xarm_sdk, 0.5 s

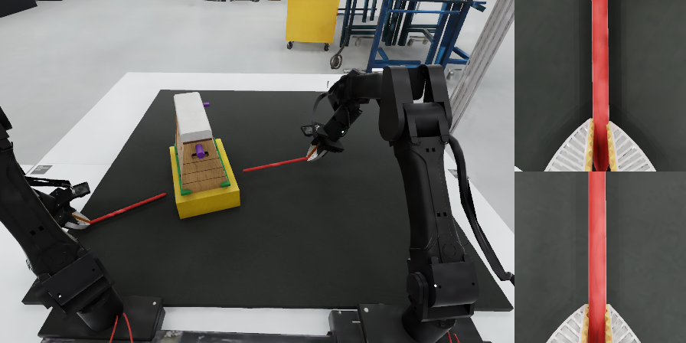R 466 -142 52, -2 49 -87, 93 32 16, 7. L 219 442 18, 32 -34 -89, -83 -56 -8, 7. Camera -208 -4 563, 76 3 -65, 4 -100 0
right.set_servo_cartesian([466.5, -142.0, 51.7, 169.5, -27.2, 114.0])
right.set_gripper_position(66)
left.set_servo_cartesian([219.4, 442.3, 18.3, -174.8, -27.3, -58.3])
left.set_gripper_position(66)

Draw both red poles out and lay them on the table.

right.set_servo_cartesian([453.5, -151.0, 20.2, 174.7, -26.9, 111.2])
right.set_gripper_position(0)
left.set_gripper_position(0)
